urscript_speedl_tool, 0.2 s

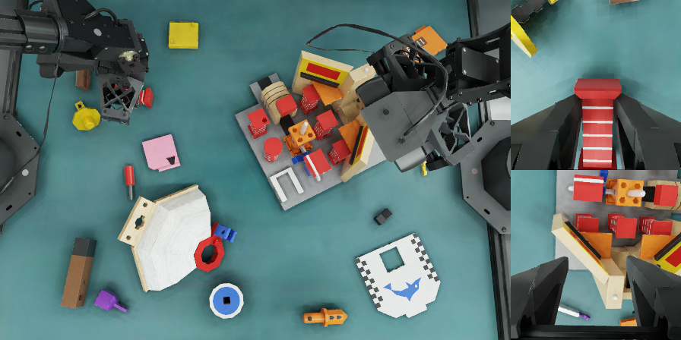R 175 553 179, -33 94 -1, -50 -16 85, 43. L -218 764 302, -26 96 1, 10 2 100, 19. Camera 784, 3 98 21, 100 -3 0

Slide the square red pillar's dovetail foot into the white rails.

speedl(in_tool([0.011, 0.006, -0.003, -0.01, 0.01, -0.04]), a=5) # right
rq_move(100) # right
speedl(in_tool([-0.001, 0.002, -0.010, -0.02, 0.00, -0.03]), a=5) # left
rq_move(255) # left
